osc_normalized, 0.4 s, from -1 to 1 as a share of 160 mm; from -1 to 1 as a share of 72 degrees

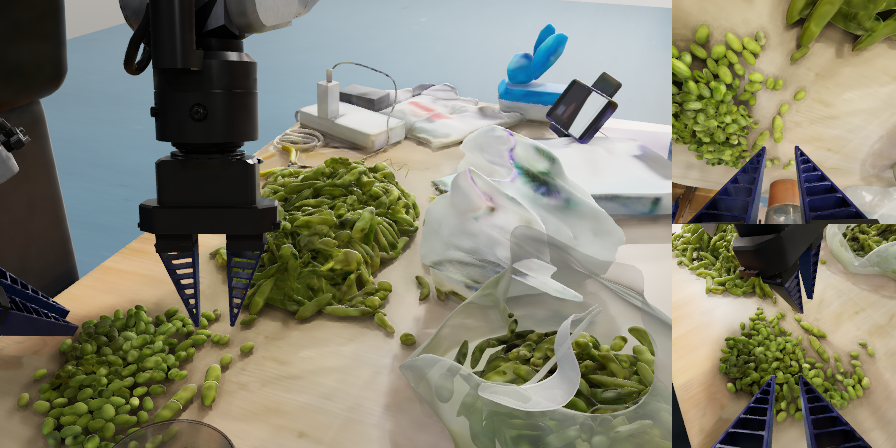R 181 -130 93, 42 64 -64, 84 -55 0, 25. L 272 -43 64, 11 -24 -97, 91 42 0, 30. Camera 570 -463 428, -34 81 -47, 92 39 0

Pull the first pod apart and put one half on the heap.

[0.000, 0.000, 0.000, 0.000, 0.000, 0.000, 0.53, 0.000, -0.013, -0.059, 0.001, 0.000, 0.000, 0.55]
